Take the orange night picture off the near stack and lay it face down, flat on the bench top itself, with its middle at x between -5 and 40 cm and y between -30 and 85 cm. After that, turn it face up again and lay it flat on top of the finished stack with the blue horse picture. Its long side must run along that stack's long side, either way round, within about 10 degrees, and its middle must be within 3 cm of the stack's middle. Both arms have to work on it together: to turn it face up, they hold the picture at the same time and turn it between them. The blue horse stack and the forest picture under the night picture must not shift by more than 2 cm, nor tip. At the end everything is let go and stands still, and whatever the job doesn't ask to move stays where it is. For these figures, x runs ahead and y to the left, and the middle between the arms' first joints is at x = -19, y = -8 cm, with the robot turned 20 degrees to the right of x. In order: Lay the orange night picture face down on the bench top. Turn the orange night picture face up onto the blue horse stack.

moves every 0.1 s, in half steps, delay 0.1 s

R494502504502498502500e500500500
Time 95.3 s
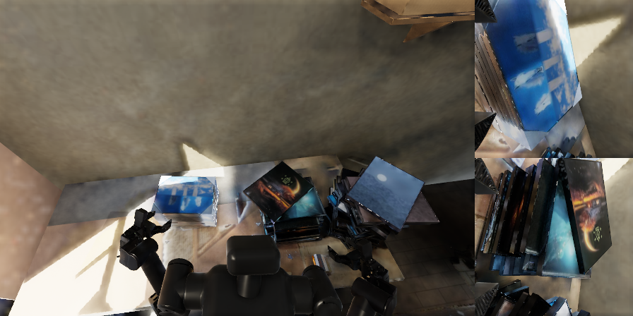C551 R615773336472560575593499536103e578751226 L397774372534559573591499458104e430767270

R475504518504494506500e498504504
R448508533509490509500e495508508
R421504551517486515500e489510511
R396502563521482523500e485514513
R376498568526480528500e485516517
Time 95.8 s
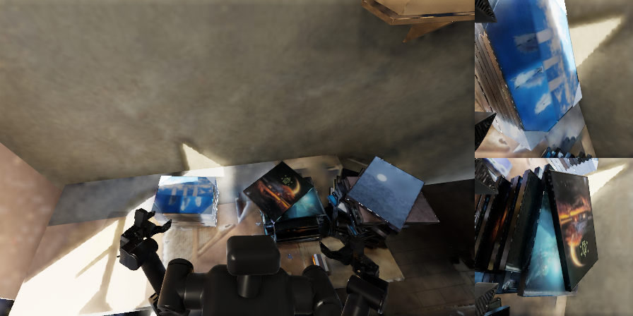C551 R600774346458547578589505545103e576753228 L397774372534559573591499458104e430767270

R358484573530480534500e481518519
R346470570531482540500e477520521
R340454566533484544500e473520524
R343440558533488550500e471520524
R353430549530492556500e469518524
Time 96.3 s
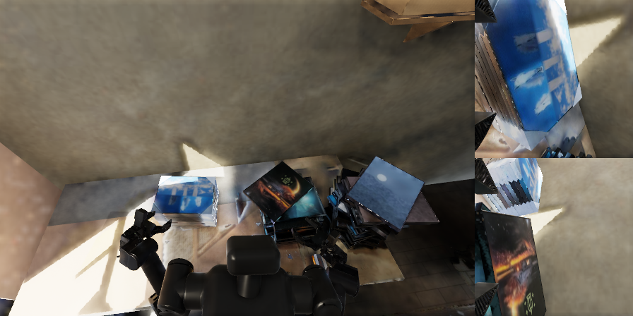C551 R562763364438503578577519560103e570758233 L397774372534559573591499458104e430767270

R364422541526496560500e469518524
R380422534522498563500e469516524
R395430527514500565500e467514524
R411442522506502566500e467512522
R425456517500504562500e469510518
